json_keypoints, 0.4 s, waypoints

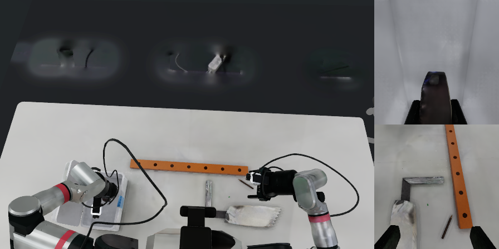R 297 -233 203, 11 64 -76, 99 -10 6, 86. L 268 382 84, 0 0 -100, 5 100 0, 30. Camera 27 6 1352, 42 3 -91, 4 -100 -1
{"right": {"points": [284.4, -309.6, 294.4, 245.0, -227.7, 199.8, 350.0, -238.6, 205.8]}, "left": {"points": [267.4, 382.2, 203.8, 269.1, 407.3, 83.9, 266.6, 357.1, 83.8]}}

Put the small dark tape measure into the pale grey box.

{"left": {"points": [267.2, 381.4, 188.2, 268.0, 391.4, 68.2, 267.1, 371.4, 68.2]}}
